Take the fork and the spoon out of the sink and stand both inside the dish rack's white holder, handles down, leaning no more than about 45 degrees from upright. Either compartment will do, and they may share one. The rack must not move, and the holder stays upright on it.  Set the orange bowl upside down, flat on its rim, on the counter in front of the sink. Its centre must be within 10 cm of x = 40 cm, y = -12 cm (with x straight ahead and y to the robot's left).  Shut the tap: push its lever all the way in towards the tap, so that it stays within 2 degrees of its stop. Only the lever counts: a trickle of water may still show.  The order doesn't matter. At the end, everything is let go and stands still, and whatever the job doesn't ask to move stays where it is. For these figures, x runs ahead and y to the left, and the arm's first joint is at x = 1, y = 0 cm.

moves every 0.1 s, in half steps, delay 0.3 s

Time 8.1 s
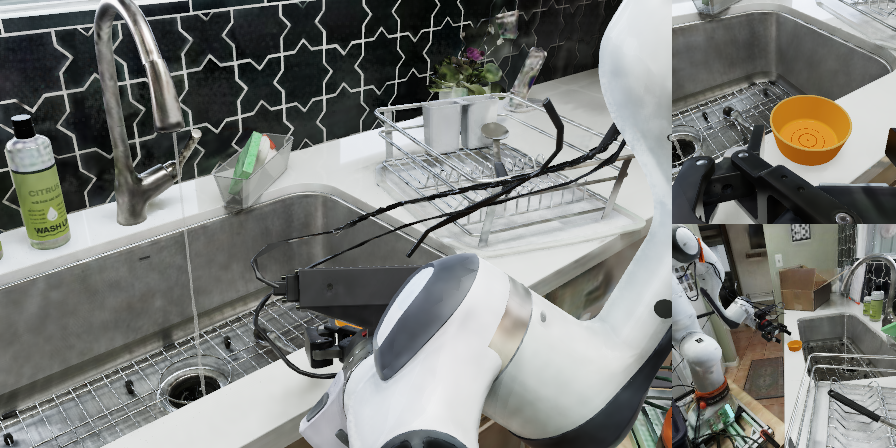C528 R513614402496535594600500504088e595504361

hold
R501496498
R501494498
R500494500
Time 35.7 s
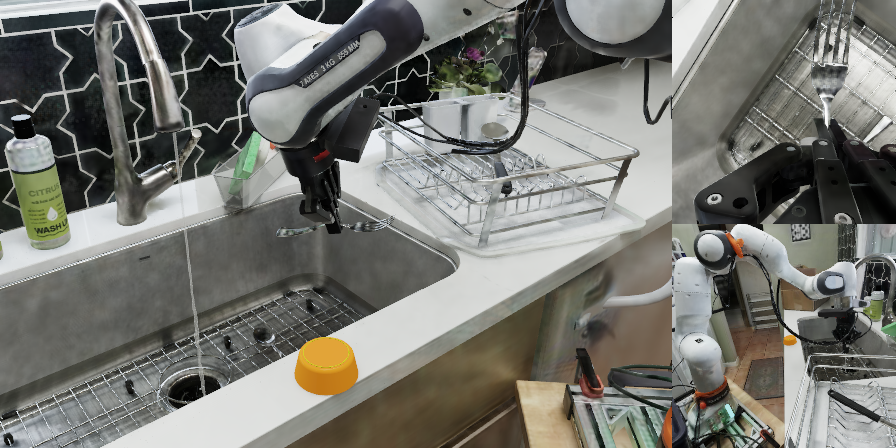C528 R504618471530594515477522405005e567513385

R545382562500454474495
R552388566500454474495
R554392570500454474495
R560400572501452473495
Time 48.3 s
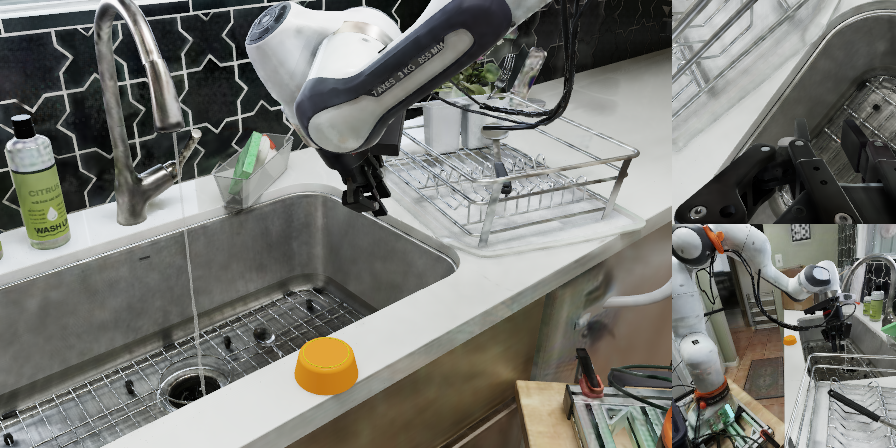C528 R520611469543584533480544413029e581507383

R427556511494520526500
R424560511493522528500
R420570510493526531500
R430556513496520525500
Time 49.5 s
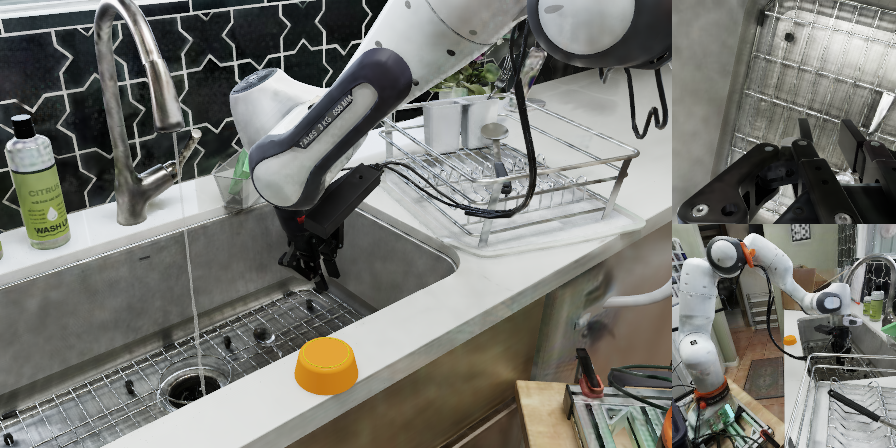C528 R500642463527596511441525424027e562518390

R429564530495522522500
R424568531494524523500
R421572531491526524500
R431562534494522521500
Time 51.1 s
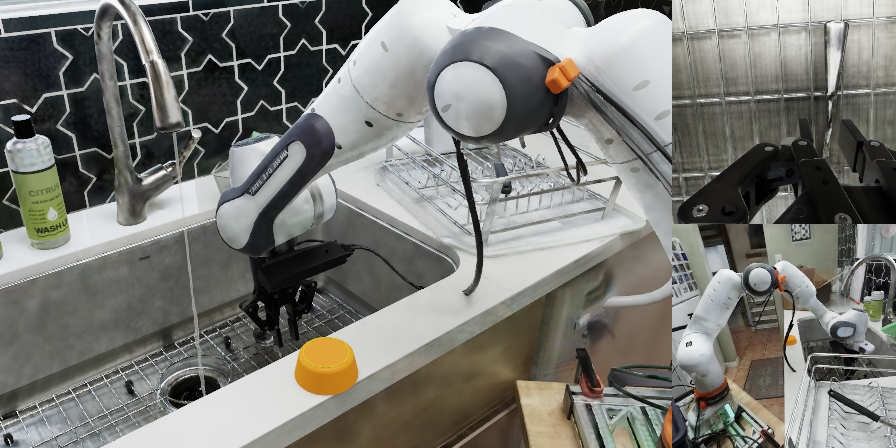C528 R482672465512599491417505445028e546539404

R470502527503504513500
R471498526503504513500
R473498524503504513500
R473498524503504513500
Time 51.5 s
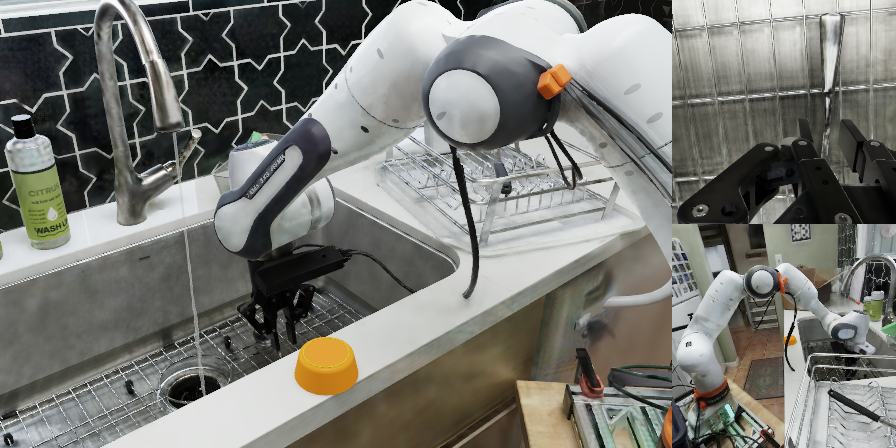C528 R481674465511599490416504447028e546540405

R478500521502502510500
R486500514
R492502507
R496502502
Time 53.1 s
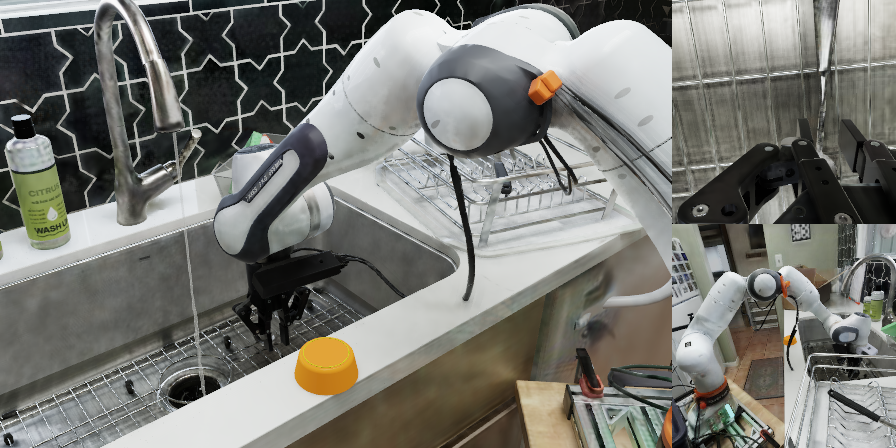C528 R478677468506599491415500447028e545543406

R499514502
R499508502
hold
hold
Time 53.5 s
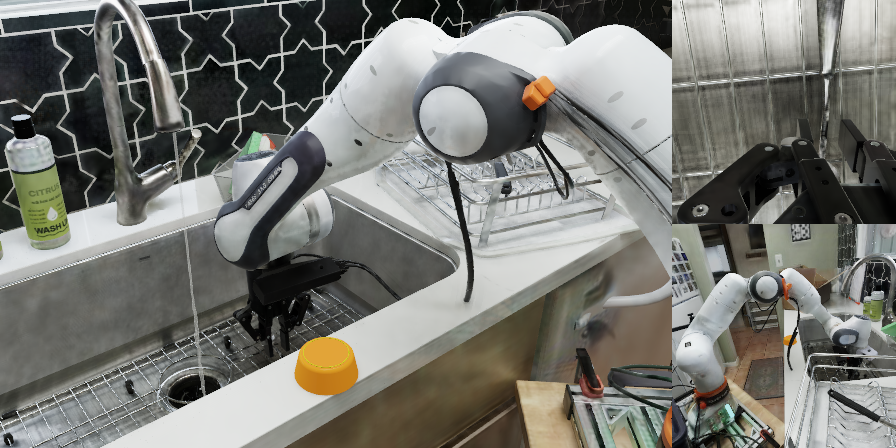C528 R478680468506599491415500447028e544545407

hold
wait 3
R500500500500498500472
R500500500500498500472
R500500500500498500475
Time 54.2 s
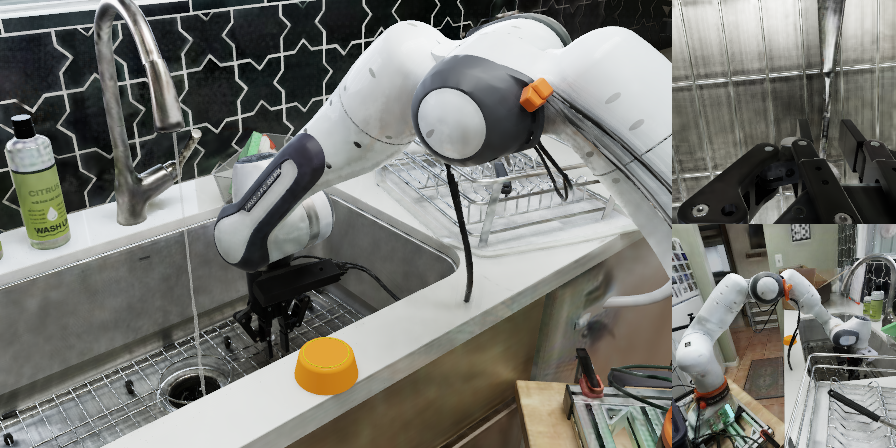C528 R478680468506599491415500447028e544545407

R500500500500500500484
R500500500500500500494
hold
hold
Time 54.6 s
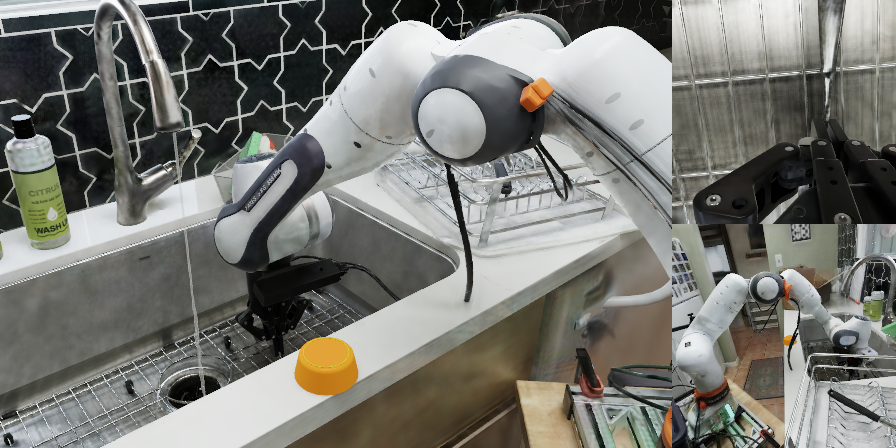C528 R477680468506599491416500447005e544545407

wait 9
R500474500
R500446500502500501496
R504406501509500505496
R513370500514500508496
R530340501518502509496
R550326499521502509496
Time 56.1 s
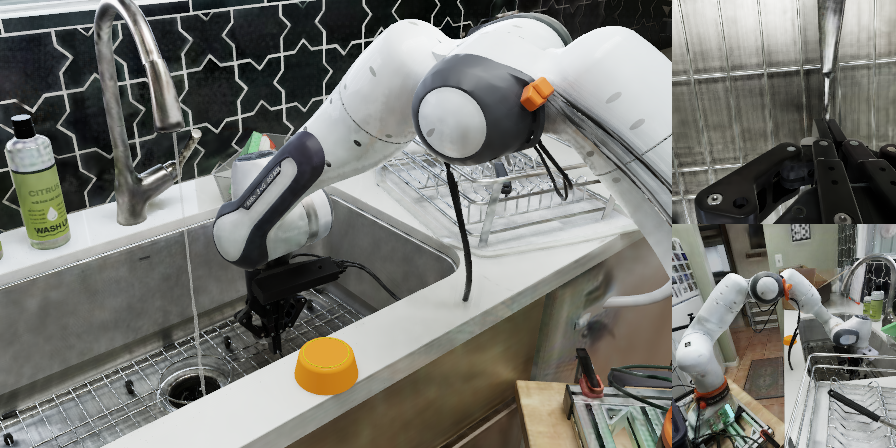C528 R476678469504600491416499446004e545544407

R553368491516502505496
R563372489515504507496
R566372494517506508496
R574362503521506509496
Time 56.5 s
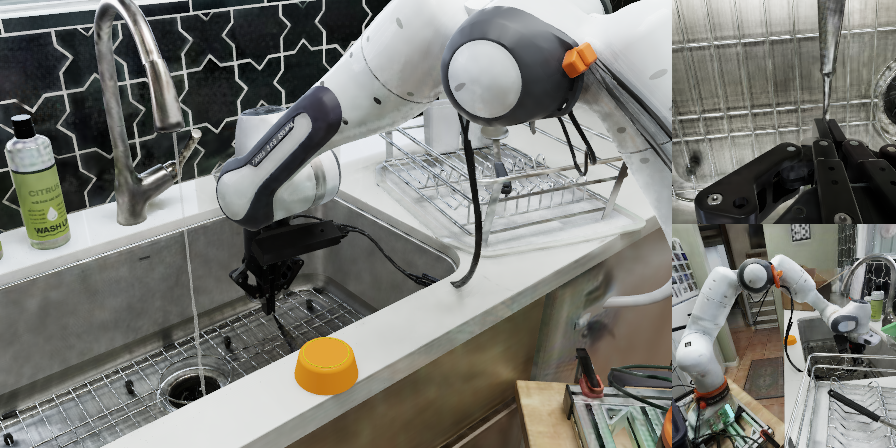C528 R475659473497600499416497446004e551533403

R581348508520508511496
R586342508518508512496
R589344510517508511496
R592350513515508510496
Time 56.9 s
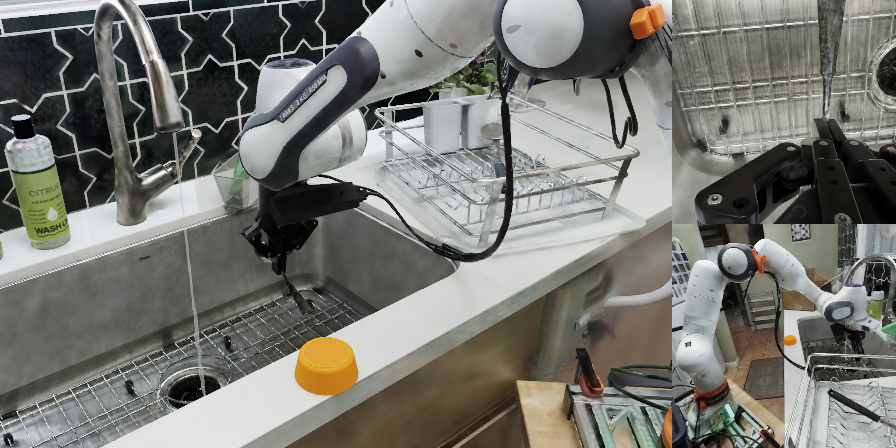C528 R480640476491599507416496447004e561521397

R594358517512508510496
R596364521511508509496
R600370526509506508496
R606374531509504505496
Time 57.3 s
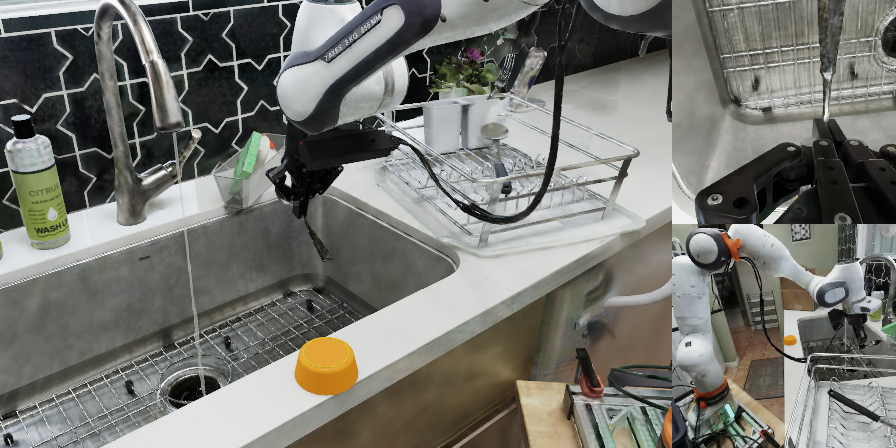C528 R489617483484597516415495448004e575512391

R608378535509500502496
R609384540509498502496
R609388547510498500496
R610394555512496502496
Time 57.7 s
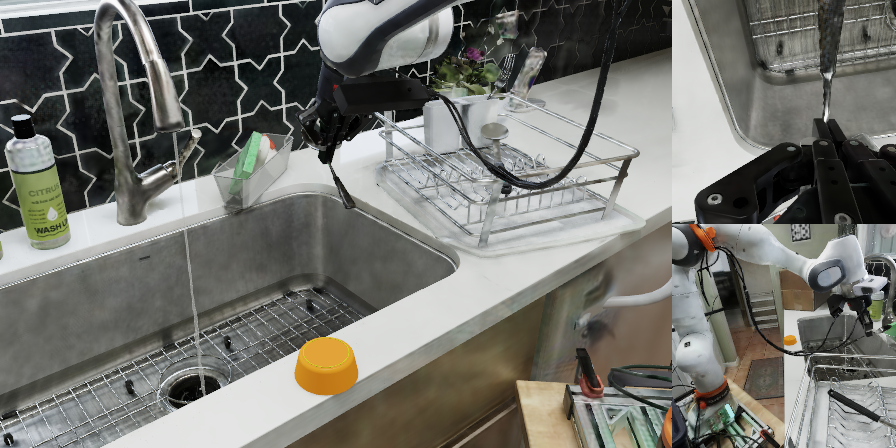C528 R500597491479595524413493451004e587507386

R609400562513494500496
R599418559513494500496
R587436552513494500496
R576448546513494500496
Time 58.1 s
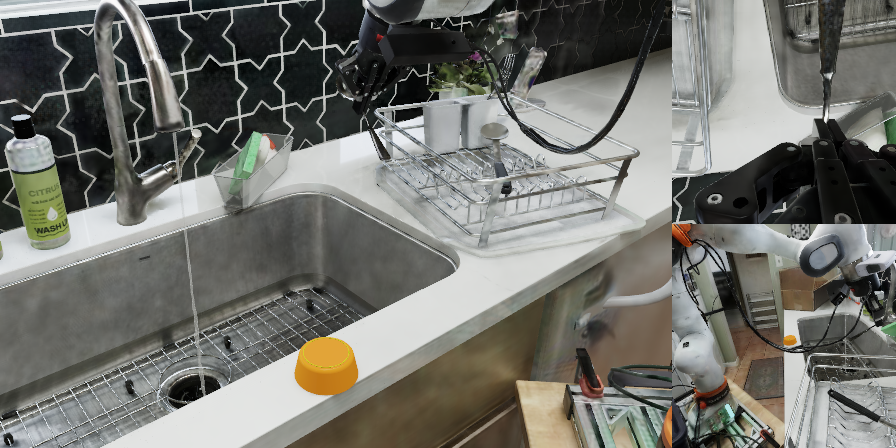C528 R514579501475592531414494450004e596504383

R553464530510494500496
R549466537515494504496
R547466541517494508496
R549468545518494509496
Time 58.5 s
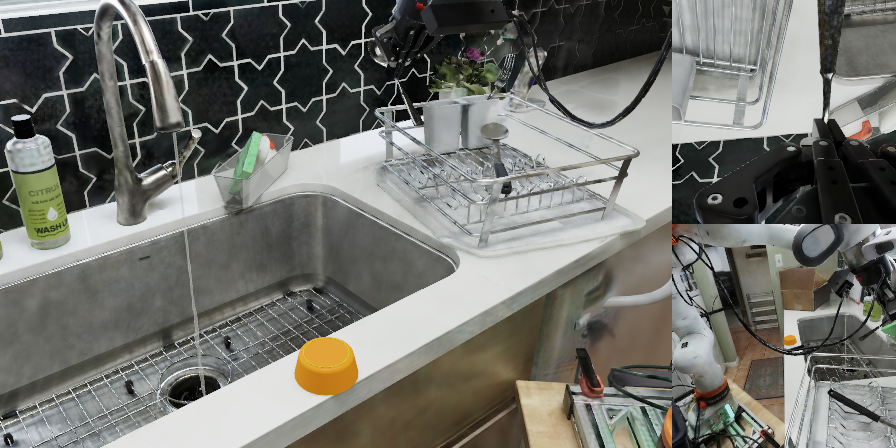C528 R527569511474589538415497448004e601504382

R547472538517496511496
R536480522512496507496
R532470524516496513496
R533456529522496518496
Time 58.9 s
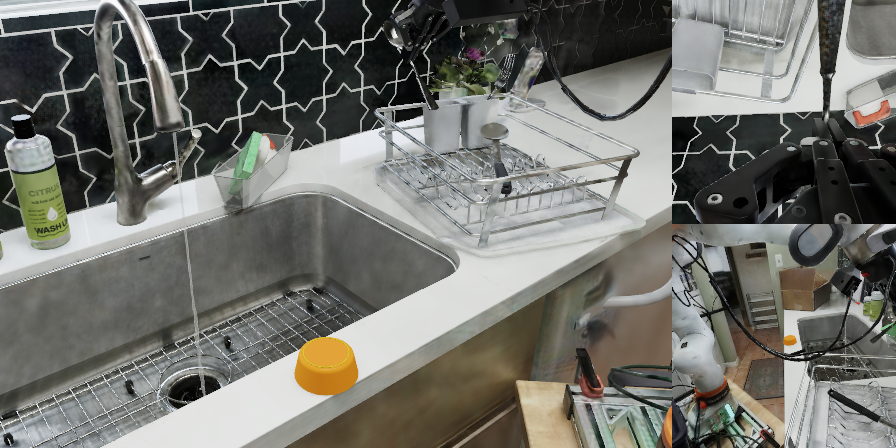C528 R534564519471584545416500446004e602504382

R526464519517496514496
R522480502510498510496
R510496488503498505496
R504502483
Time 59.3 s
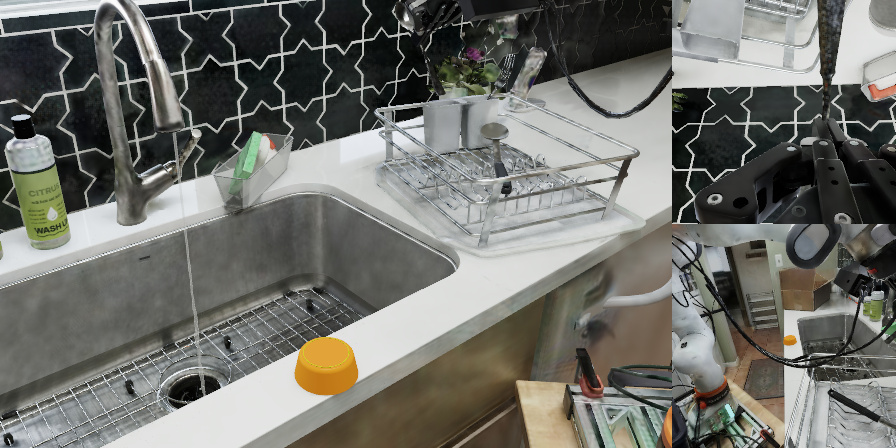C528 R538558526467578553416501445004e603504382

R501504483
R501504483
R501502483
R500502487
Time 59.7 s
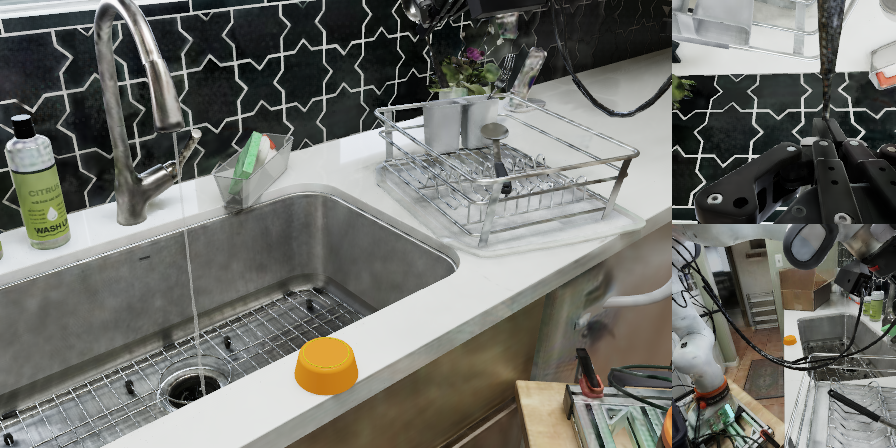C528 R540556527465576555416502445004e604504382

R501500493
hold
hold
hold
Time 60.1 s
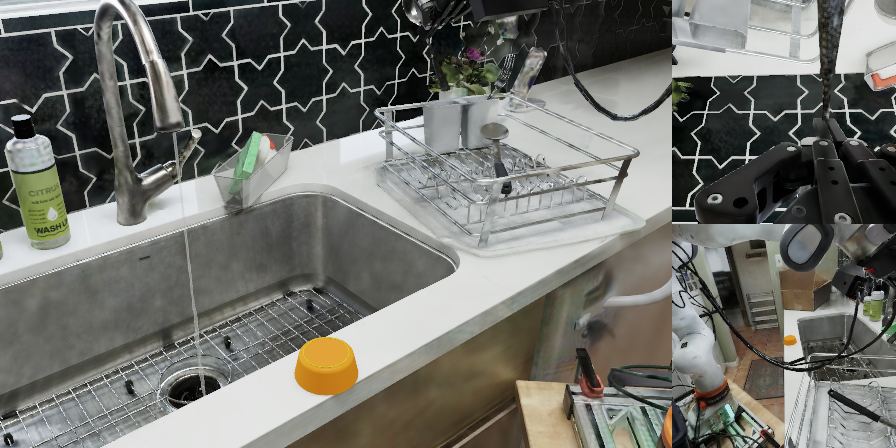C528 R540556525464575555417501444004e606504380

hold
hold
hold
hold
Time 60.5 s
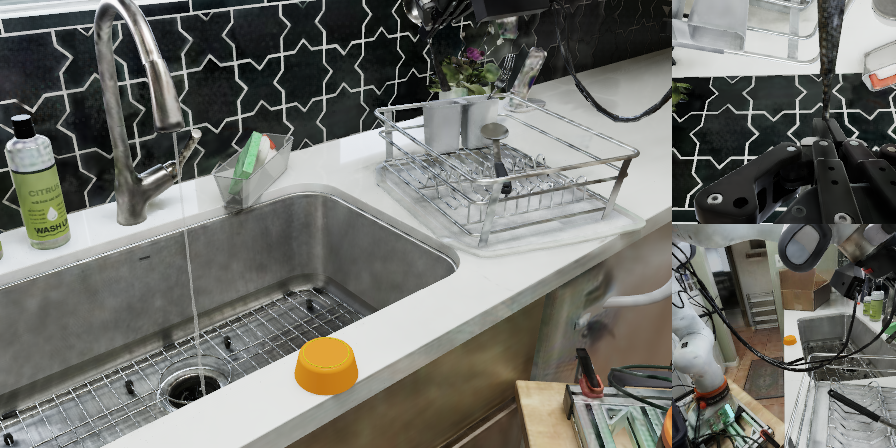C528 R540556525463575555417500444004e606504380

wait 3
R508496532509496505496
R515492561518492509496
R523492580524492512496
R525488593527492511496
R520480599528490510496
R515470602531490510496
R506472582525492504496
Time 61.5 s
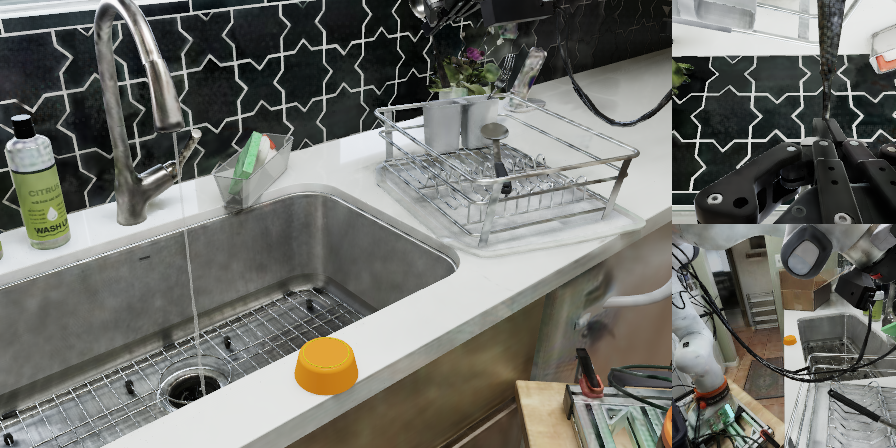C528 R543555532456568559419499441004e604504383

R504492581526492506496
R503512582529488508496
R507522577527488509496
R510548564525488507496
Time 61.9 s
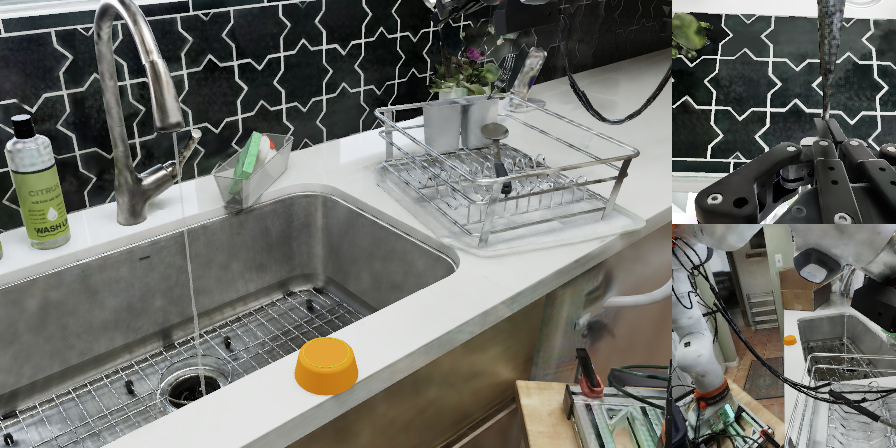C528 R547553544450556566421502438004e598505389

R504562547522488508496
R495552529518488507496
R489552517512490504496
R487554507507490503496
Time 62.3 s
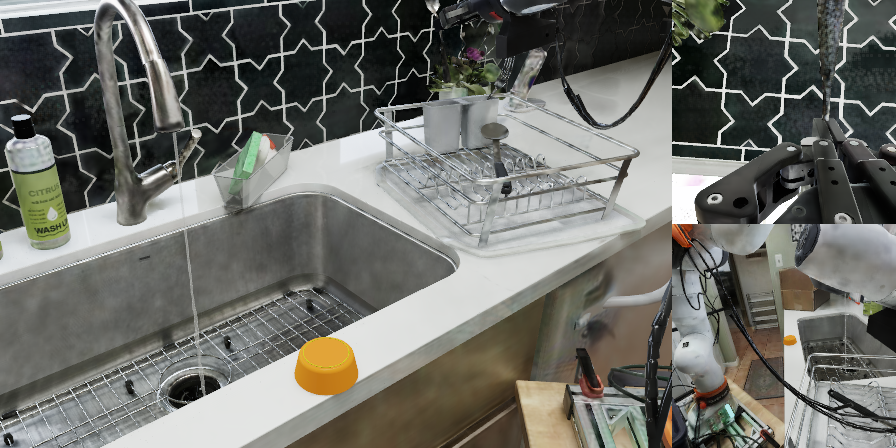C528 R550559552445544571423506437004e590508395

R486562499505490504496
R489572494502492504496
R492572494502492504496
R493564492502492504496
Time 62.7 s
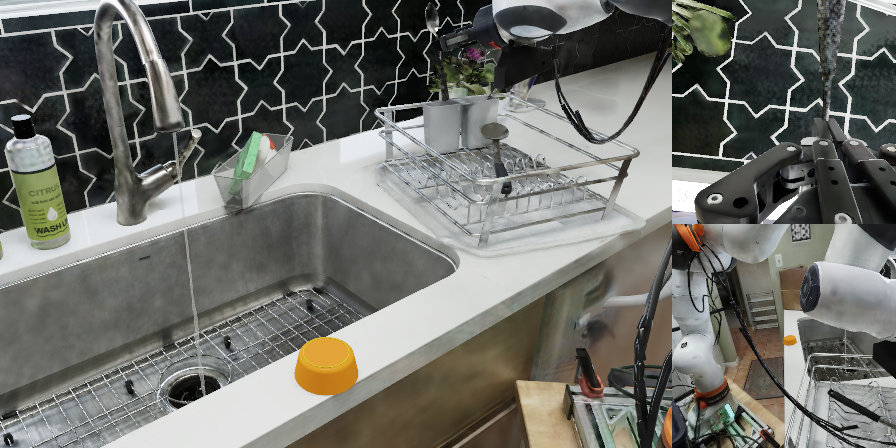C528 R551568555444539573424509436004e587511399

R492552494502492504496
R491530495502492504496
R488522496501492506496
R488518496501492506496
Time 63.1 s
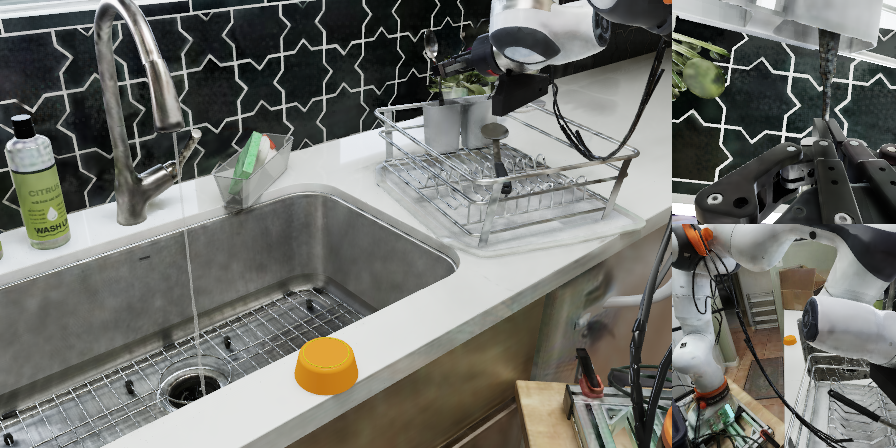C528 R551580555444539573424510436004e584512402

R488518496501492506496
R489518494501492506496
R491518495501492506496
R490516497501492506496
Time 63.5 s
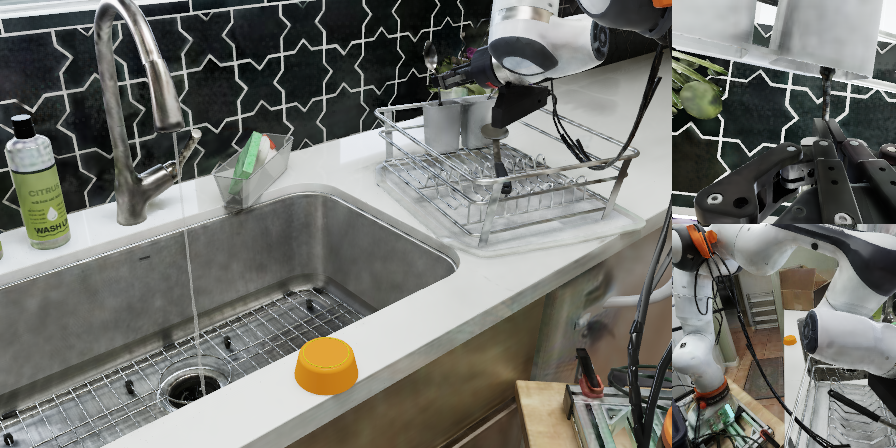C528 R551584554444539573424510436004e583513403

R490516497502494507496
R490512497502494507496
R488506496501492506496
R490500497501492506496
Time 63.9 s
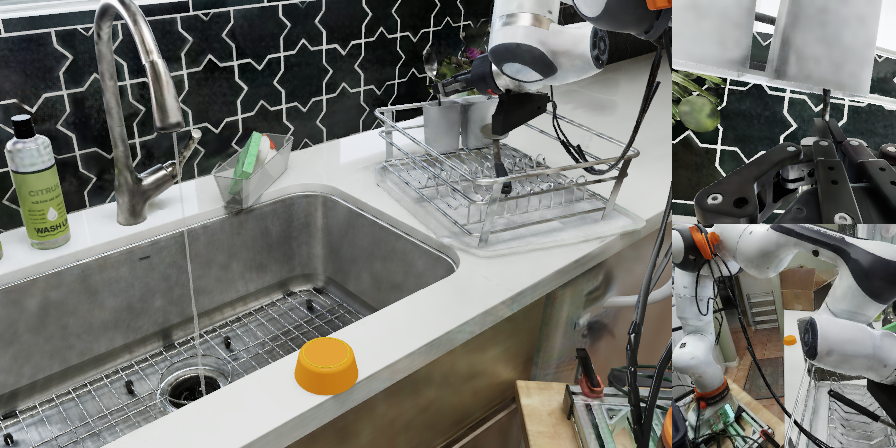C528 R551588554444539573424510435004e583514404

R488496498501492506496
R488496498501492506496
R488496498501492506496
R491496498502494504496
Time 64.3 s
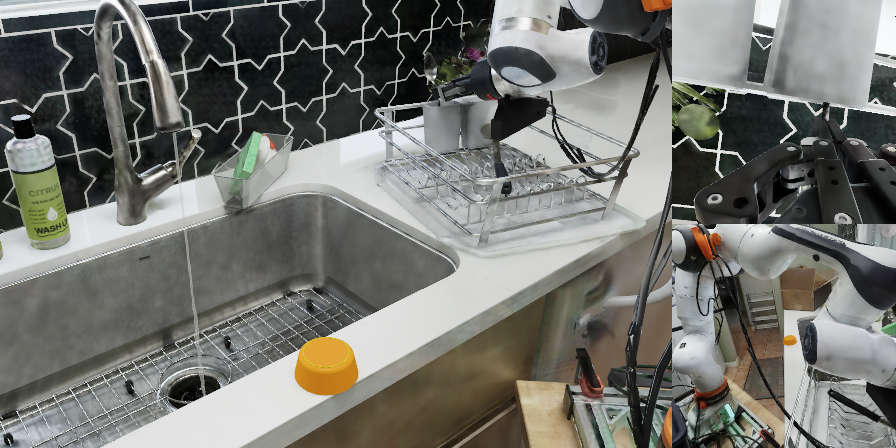C528 R551589554444539573424510436004e582514404

R496496499
R497496497
R497496497
R497496497
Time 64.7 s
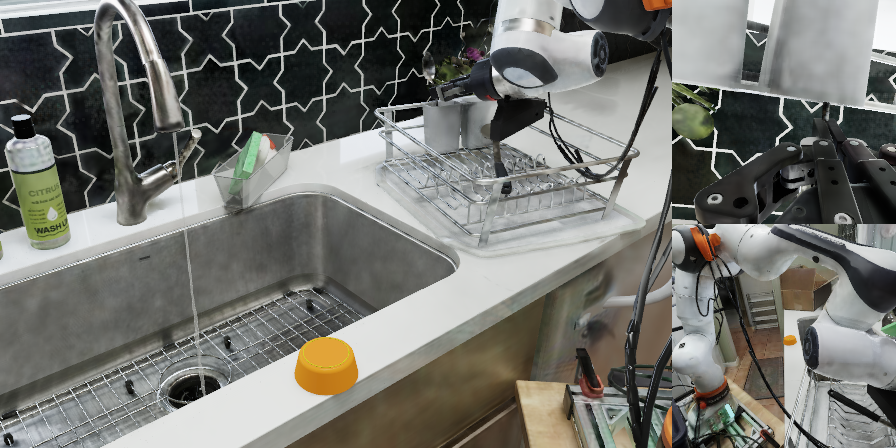C528 R550589554441538571426509434004e583514405

R500496497
R500496497
R501496498
R501496498
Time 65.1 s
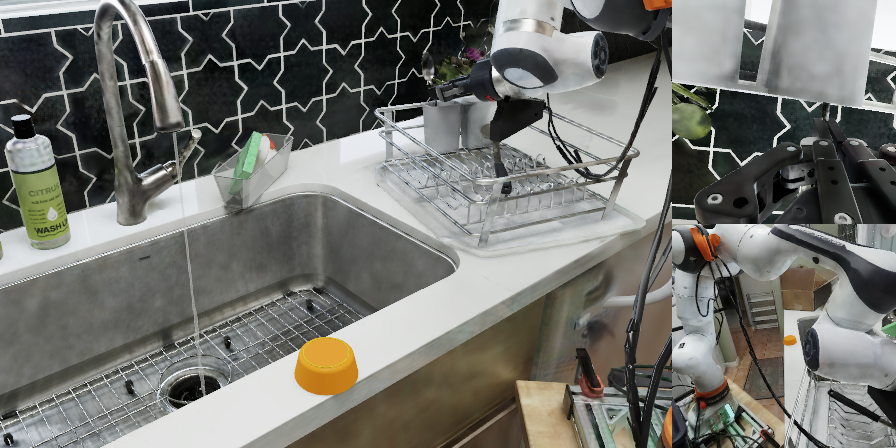C528 R550589554440537571426509433004e583514405

hold
hold
hold
hold
hold
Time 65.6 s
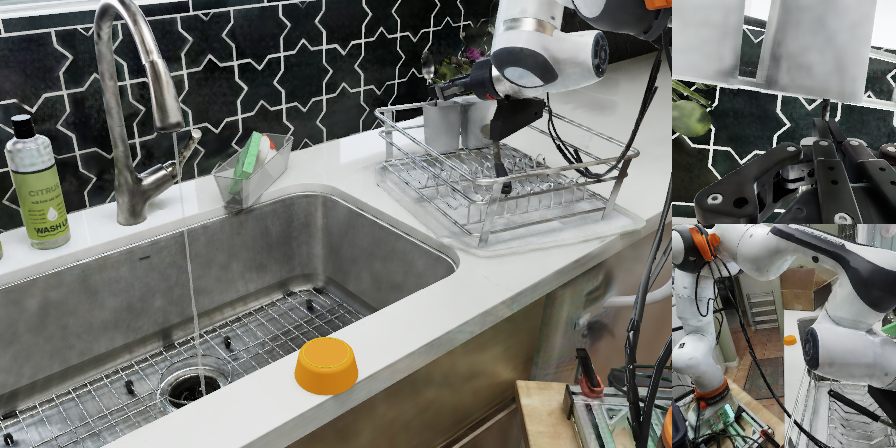C528 R550589554440537571426509433004e583514405

hold
R501502498500500500528
R501502498500500500528
R503502497500500500526
R503502497500500500517
R513490484500500500508
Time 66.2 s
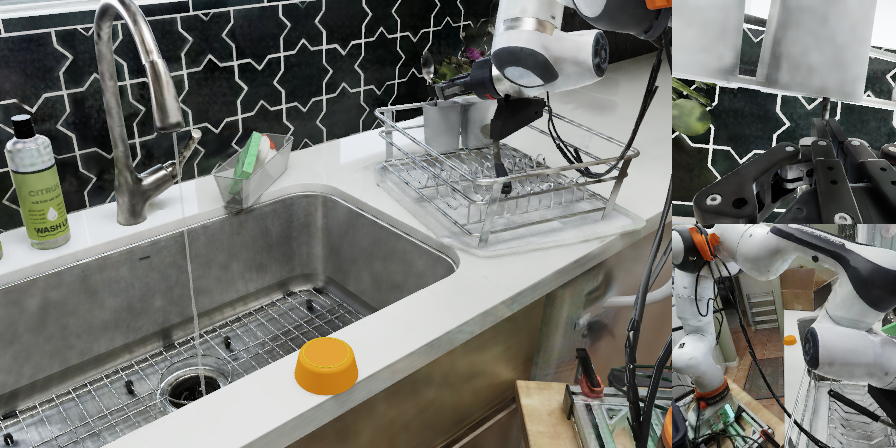C528 R550588554440537571426509433010e583514405

R523478472
R532460464
R535446459
R533424460
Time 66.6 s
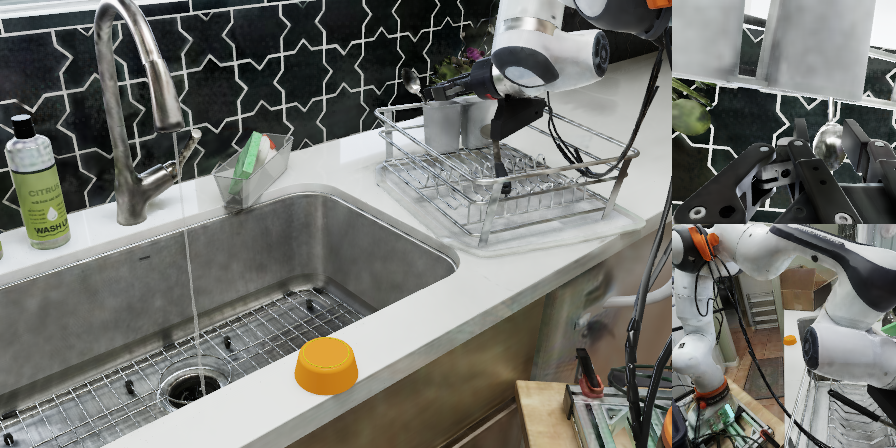C528 R550588553440537571426509433032e584513404

R527410463
R517434473496504502500
R506462479495504503500
R499494486493504502500
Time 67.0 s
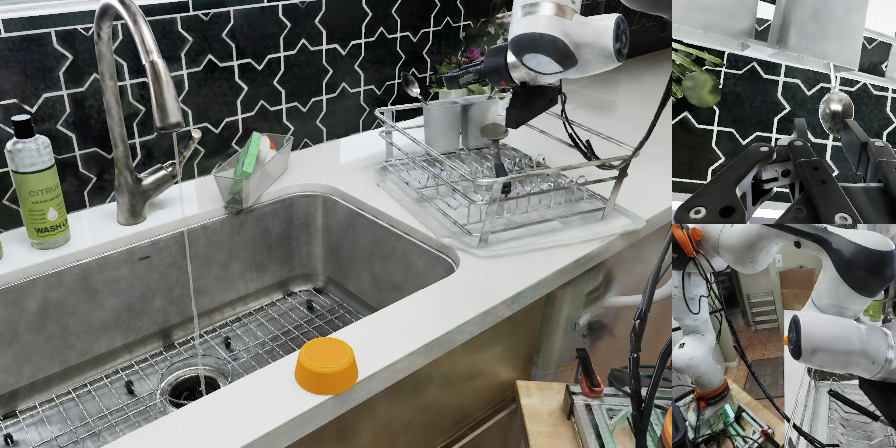C528 R555580549440537571427511432032e590510399

R496510492492504501500
R495514496493504499500
R496510499494504501500
R497506500
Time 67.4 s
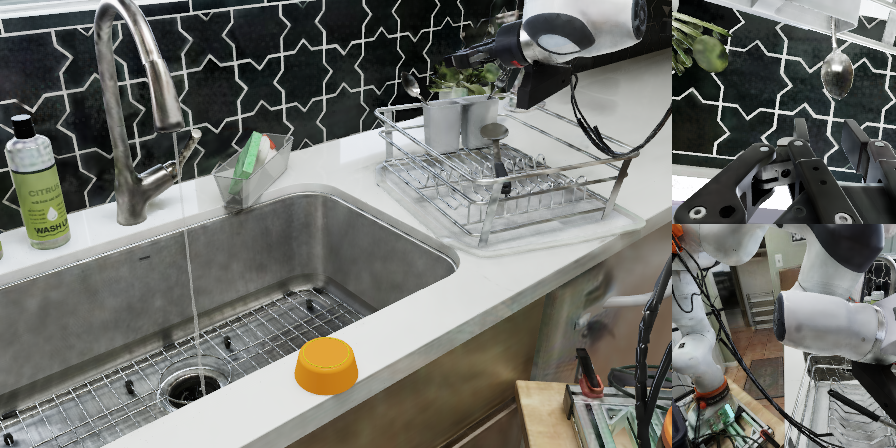C528 R557572546439535571427511432032e595507394

hold
R503502503
R505500504
R503500503
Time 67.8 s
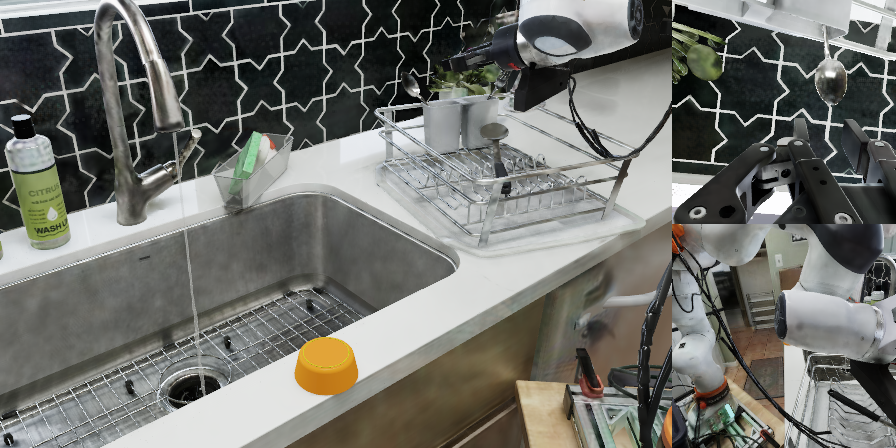C528 R556573546440537571427509433032e595507394

hold
hold
hold
hold
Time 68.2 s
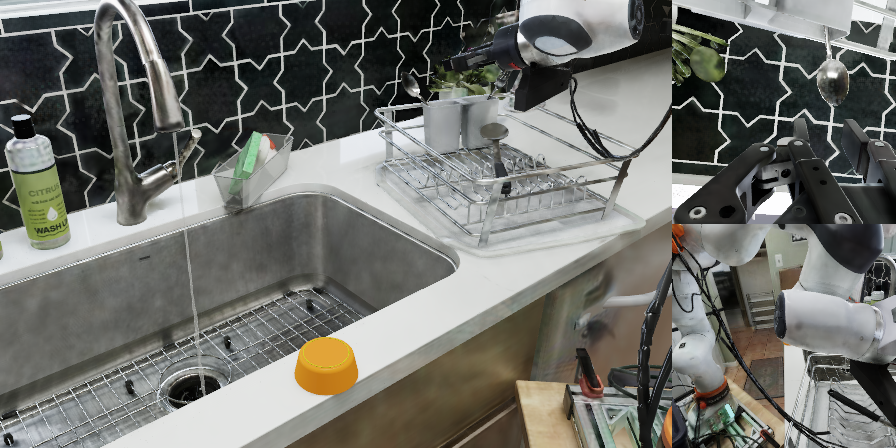C528 R557573546440537571426509433032e595507393

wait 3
R472504490497498497500
R444508480495498496500
R436508477493498497500
R424508470491496495500
R421506467491496495500
R417504466491496495500
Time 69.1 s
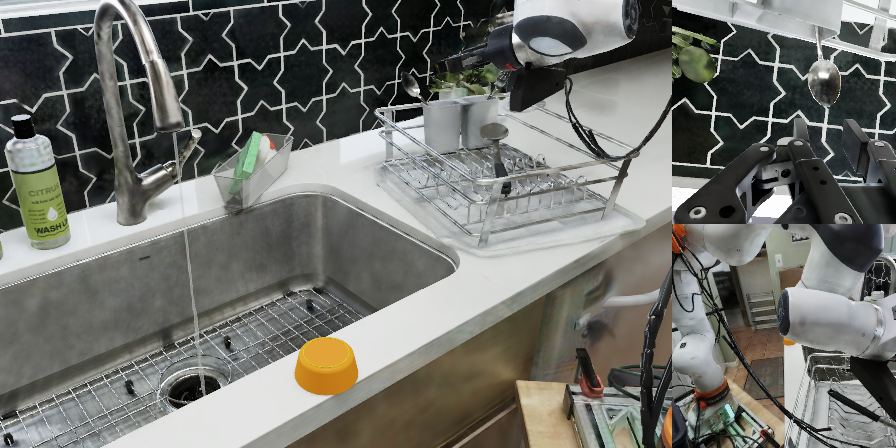C528 R553574544440538570427508432032e594507393

R414502464488494496491
R411500464488494496491
R411498464488494496494
R411498467488494496494
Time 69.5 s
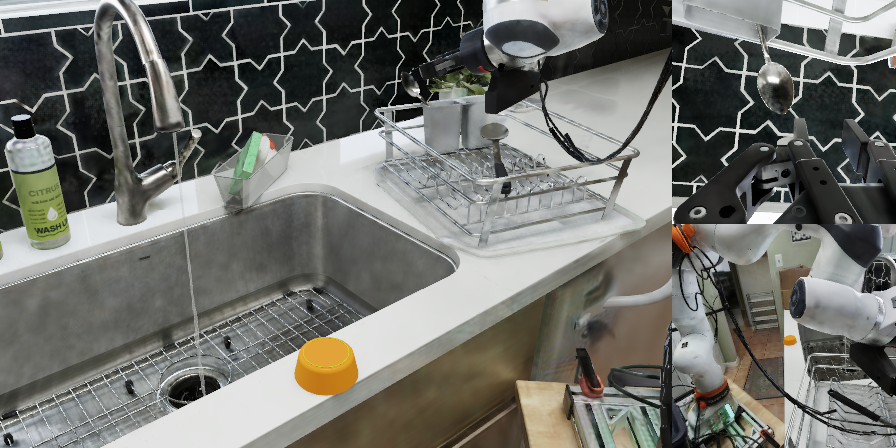C528 R540576540439544566429507430031e592507392

R411498467487494494493
R411500470487496494495
R412502472488496493493
R410504474488496493493
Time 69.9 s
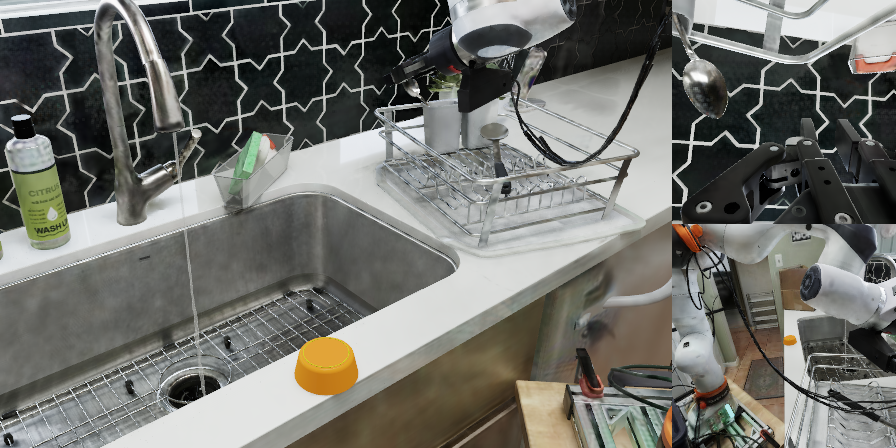C528 R526578533437550559433504426019e589507391

R408508477488496493495
R408510480487496494494
R408510480487496494494
R407510481485496493495
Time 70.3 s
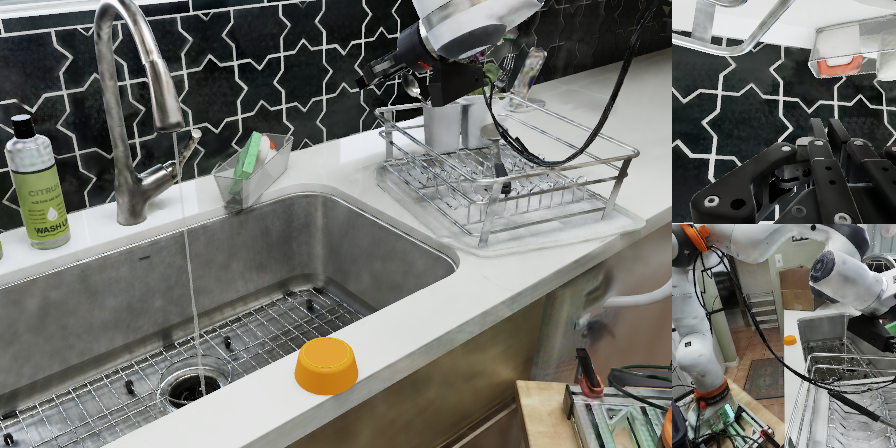C528 R512578527437557553437501423010e587508390

R405510480485494493500
R402512478485494493500
R401512476484492495500
R401514476484492495490
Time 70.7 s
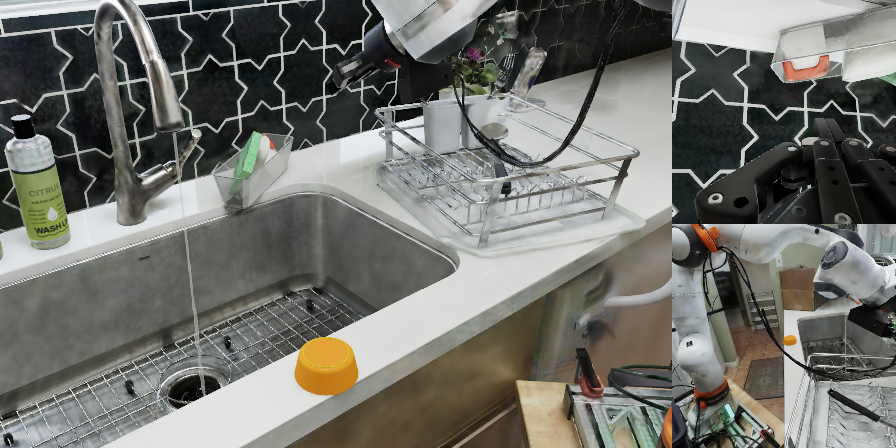C528 R499579522438562547439498421003e582509391

R401514476482492493497
R404514476482492493497
R402514475482490493500
R403516473482490493500
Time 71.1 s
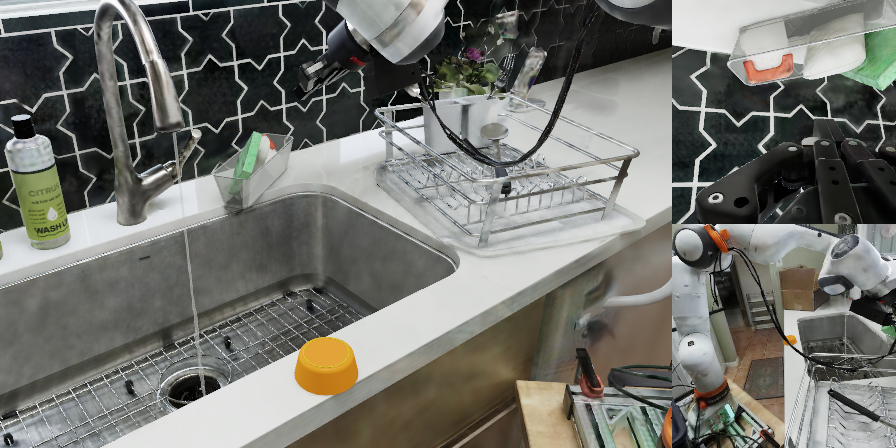C528 R485580517438568540442495419001e577511391

R409516476482492493500
R430514485485494496500
R440514485488496496500
R450516485488496496500
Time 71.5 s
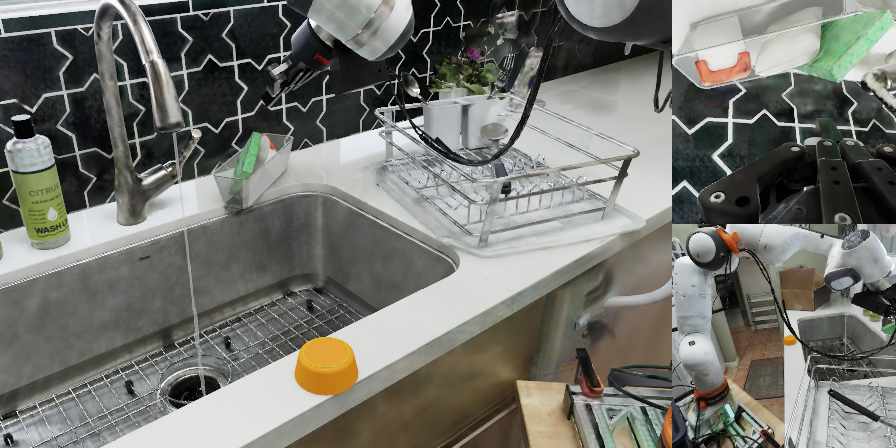C528 R472581511439572532446491417000e571514393

R456514485488496496500
R460512486490496497500
R466512488490496497500
R470512489491496498500
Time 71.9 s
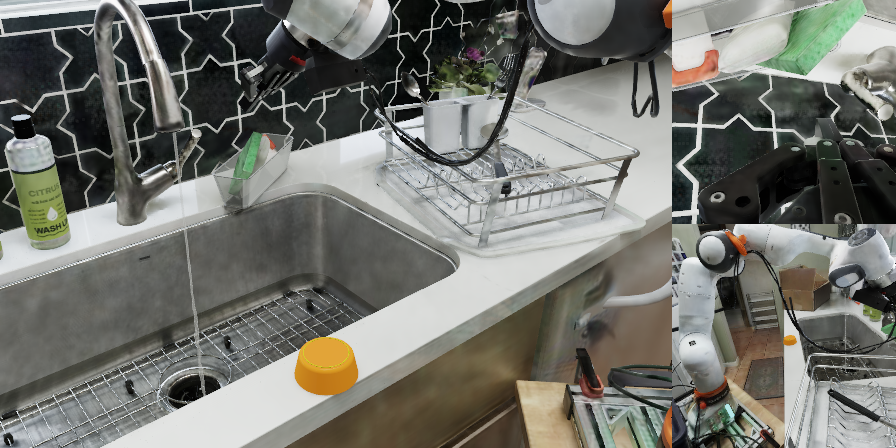C528 R463583508440575528447489416000e567516394

R472512490491496498500
R475510490491496498500
R475510490491496498500
R476510491491496498500
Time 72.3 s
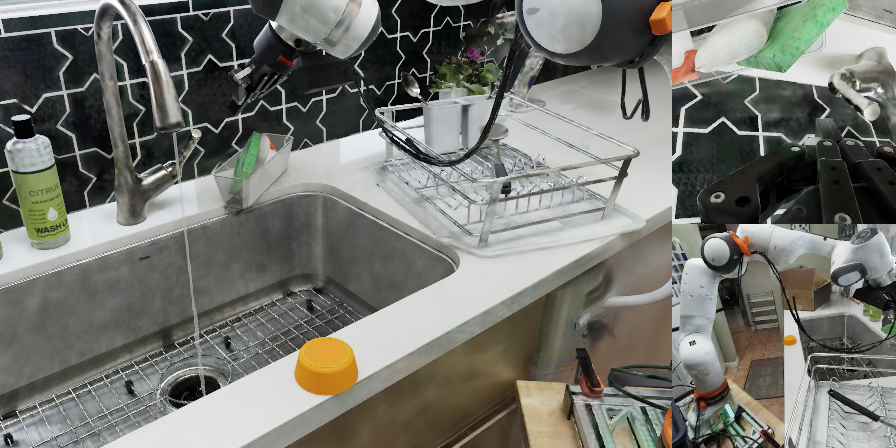C528 R459583506441576525448487416000e565518394

R482510493494498498500
R487508497494498498500
R490508497
R491506498494498501500
